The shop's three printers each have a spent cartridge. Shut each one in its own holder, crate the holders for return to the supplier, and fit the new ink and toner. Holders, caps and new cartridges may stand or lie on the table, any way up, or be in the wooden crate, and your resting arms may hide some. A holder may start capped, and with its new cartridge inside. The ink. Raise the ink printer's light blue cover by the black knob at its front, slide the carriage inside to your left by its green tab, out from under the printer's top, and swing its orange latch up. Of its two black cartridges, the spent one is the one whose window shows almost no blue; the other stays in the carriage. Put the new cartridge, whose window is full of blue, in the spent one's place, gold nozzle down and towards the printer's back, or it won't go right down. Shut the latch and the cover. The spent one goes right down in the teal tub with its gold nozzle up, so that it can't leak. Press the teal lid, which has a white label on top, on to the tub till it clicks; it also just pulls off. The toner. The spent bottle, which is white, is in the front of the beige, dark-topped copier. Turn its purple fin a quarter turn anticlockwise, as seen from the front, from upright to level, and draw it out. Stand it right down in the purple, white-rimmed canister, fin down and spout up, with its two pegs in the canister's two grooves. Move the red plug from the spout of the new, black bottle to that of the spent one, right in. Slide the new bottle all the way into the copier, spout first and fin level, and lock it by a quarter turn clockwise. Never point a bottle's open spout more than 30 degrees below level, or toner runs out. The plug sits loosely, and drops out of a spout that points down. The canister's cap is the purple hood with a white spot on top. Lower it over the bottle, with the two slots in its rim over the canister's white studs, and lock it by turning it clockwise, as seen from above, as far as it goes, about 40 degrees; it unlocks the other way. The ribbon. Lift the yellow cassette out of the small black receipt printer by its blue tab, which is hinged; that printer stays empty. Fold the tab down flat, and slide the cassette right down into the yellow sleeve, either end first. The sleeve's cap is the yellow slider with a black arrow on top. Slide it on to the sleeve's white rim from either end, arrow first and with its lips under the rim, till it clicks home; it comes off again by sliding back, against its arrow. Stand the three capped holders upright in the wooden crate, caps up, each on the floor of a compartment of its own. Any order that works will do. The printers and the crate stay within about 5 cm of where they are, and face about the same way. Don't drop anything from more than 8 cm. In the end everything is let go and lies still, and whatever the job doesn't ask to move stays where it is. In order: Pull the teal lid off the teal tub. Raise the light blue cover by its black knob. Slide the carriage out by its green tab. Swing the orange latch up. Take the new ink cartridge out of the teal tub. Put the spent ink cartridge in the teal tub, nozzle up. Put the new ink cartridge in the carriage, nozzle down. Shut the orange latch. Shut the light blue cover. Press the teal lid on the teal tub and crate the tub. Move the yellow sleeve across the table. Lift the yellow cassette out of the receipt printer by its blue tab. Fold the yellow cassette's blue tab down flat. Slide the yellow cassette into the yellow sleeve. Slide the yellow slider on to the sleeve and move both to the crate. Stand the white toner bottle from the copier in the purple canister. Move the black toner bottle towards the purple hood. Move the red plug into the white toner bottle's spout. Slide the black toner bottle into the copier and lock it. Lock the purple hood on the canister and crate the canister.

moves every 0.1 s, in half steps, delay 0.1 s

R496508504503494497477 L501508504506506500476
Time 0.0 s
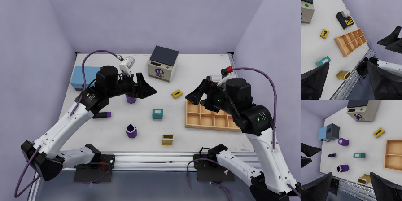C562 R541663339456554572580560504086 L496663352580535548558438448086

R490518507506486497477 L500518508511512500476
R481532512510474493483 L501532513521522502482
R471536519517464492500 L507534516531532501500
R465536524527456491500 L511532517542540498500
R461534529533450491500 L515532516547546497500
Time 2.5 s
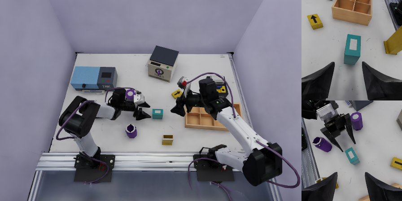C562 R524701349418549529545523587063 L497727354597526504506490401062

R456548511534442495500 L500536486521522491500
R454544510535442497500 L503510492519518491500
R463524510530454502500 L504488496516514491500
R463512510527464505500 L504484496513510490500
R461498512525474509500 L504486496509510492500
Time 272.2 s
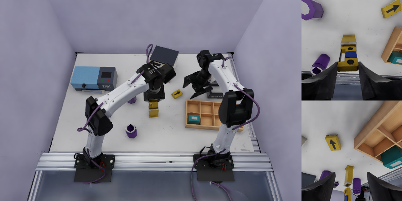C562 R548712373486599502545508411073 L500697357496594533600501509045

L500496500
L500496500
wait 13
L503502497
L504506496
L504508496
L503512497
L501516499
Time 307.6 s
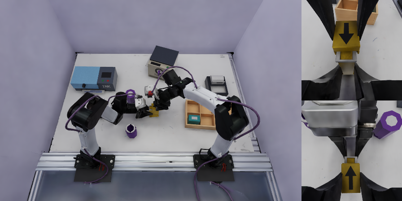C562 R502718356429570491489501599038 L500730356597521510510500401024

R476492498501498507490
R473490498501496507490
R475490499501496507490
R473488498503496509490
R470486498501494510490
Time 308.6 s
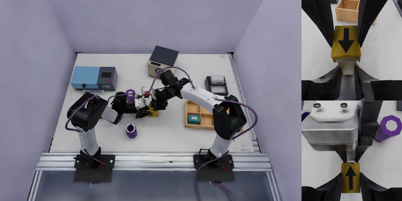C562 R498718356429570492489501599038 L500730356597521510510500401024

R472482496501492513490
R472482496502492514490
R472482496502492514490
R472482496502492514490
R472482496502492514490
R475484496502492511490
R475484496502492511490
R475482496502492511490
R476482495502492511490 L502500496
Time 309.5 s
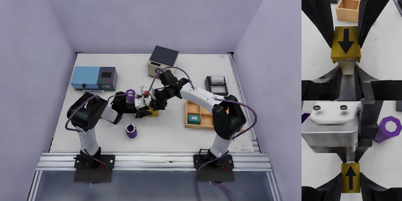C562 R498718356429570492490501599038 L499730356597521511511500401024

R476482495502492511490 L502500496
R483486497501494510490 L503500494500502500528
R487488498501496507490 L503500494500502500528
R493492501501498507490 L503500494500502500526
R511504506 L502500496
R534520509498510489490
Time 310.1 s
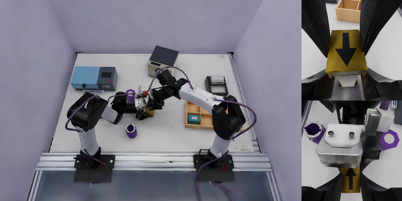C562 R493715355425565490485498599038 L499730356597521510511500401051

R539526507496512484490
R544528508496512481490
R542528507496512481490
R542528507496512481490
R542528507496512481490
R542528507496512481490
R542528507496512481490
R541528505495510483490
R535524502496508484490
R526520498496506490490
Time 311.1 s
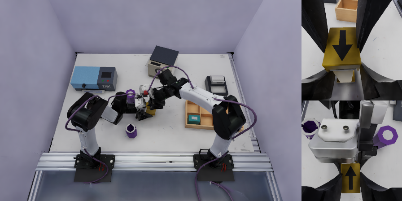C562 R495716356426567492488499599038 L500730356597521510510500401051

R513514493497502494490
R504508493
hold
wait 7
L484490501
L469482502
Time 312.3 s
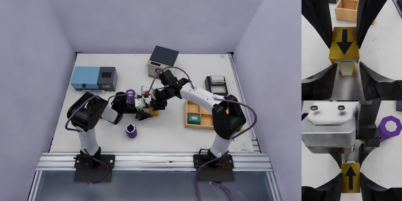C562 R498718356429570492490501599038 L500730355597521510510500401051

R499480499 L453474500
R499462499 L443470498
R506442500 L455486493
R511422503 L474502486
R535418511504504502490 L488516487493500504500
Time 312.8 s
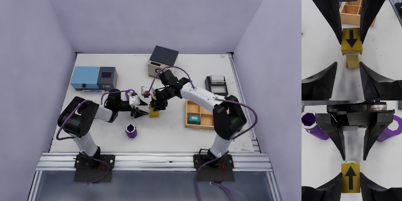C562 R499717355430571491490503599038 L493723357598519511511503401051

R560422515506506503490 L490520487493498504500
R566440512504506502490 L492516491494498503500
R573454511504504502490 L492514494
R573466505501502501490 L493508498
R576470502501502501490 L494506500
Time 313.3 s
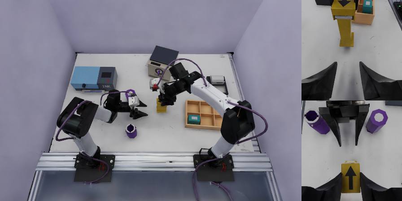C562 R510707358430572497496501600038 L492725355597520510510500401051

R582472500500502503490 L497506500
R585474494500502503490 L497504500
R582480491498500504490
R582482491497500503490
R581482490497500503490
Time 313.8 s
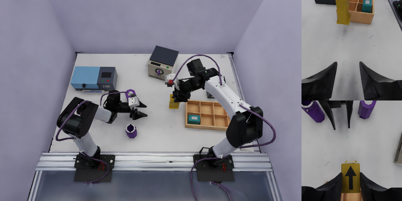C562 R528703361431572504504498600038 L492725355597521510510499401051

R572482489
R572476489498498504490
R567472492500498506490
R560466496501498507490
R545464499504498507490
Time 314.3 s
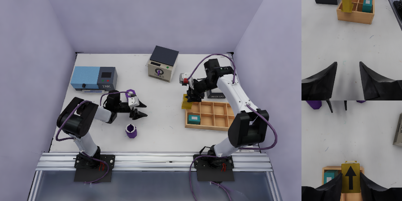C562 R545703361433574506509501600038 L492725355597521510510499401051

R531476498504496507490
R520488495501496507490
R516492496500496508490
R513496496500496508490
R510498496498498507490
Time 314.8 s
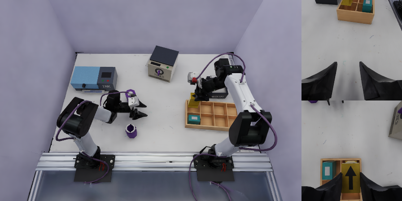C562 R553702362433574508510498599038 L492725355597521510510499401051

R507502496497498508490
R506504495496498507490
R507506493494498508490
R503506492494498508490
R499506490493498510490
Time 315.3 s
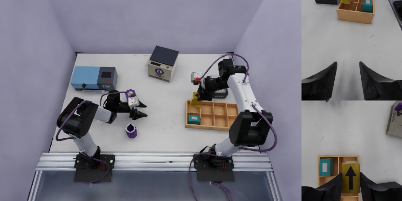C562 R556702363433574511511495599038 L492725355597521510510499401051

R493506490491498508490
R490502490491498508490
R490502493491498508490
R490502493491498508490
R490502493493498507490
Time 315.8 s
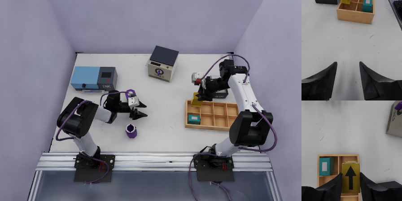C562 R557702362433573510511496599038 L492725355597521510510499401051

R494502497494498505490
hold
hold
R501496504
R501494504
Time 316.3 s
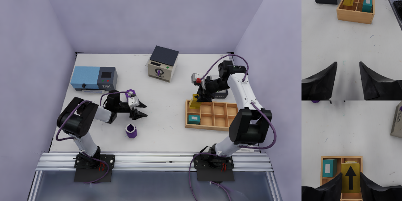C562 R556703361430571506510500600038 L492725355597521510510499401051

R503494506
R501494504
R501496504
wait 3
R500506500
R500512500
R500518500500502503490
R500518497
R499524496
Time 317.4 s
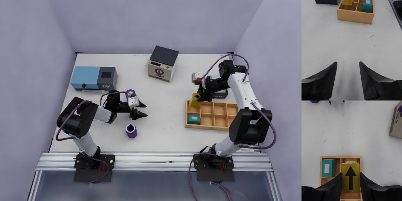C562 R556703362430571507510499600038 L492725355597521510510499401051

R499526496
R499530496
R497530497
R497526497
R499526499
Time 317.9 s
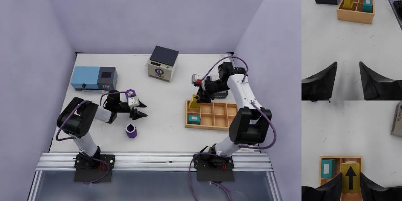C562 R556706361430571507510500599038 L492725355597521510510499401051

R497526497
R497530497
R497532497
R497532497
R499526499
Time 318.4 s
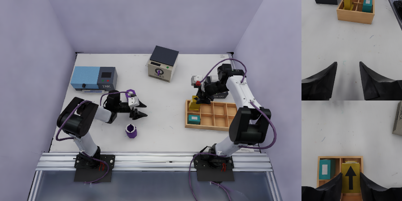C562 R556709361430571507510500599038 L492725355597521510510499401051

R499528499
R497528497
R497534497
R499536496
R497536497
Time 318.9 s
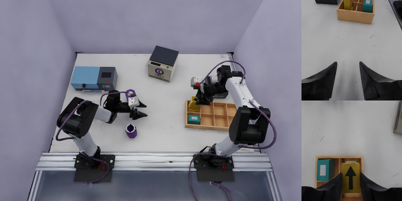C562 R556711361430571508510499599038 L492725355597521510510499401051

R497532497
R497532497
R497532497
R497534494
R497536494
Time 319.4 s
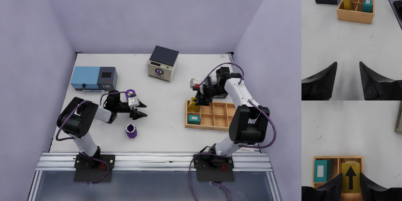C562 R556715362430571508510499599038 L492725355597521510510499401051

R497536494
R497532497
R497526497
R497520497
R499518493
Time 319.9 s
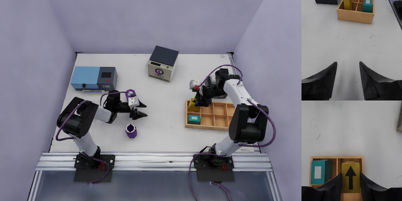C562 R556717362430571508510498599038 L492725355597521510510499401051

R497520491
R499518493
R500500500500500500490
hold
hold
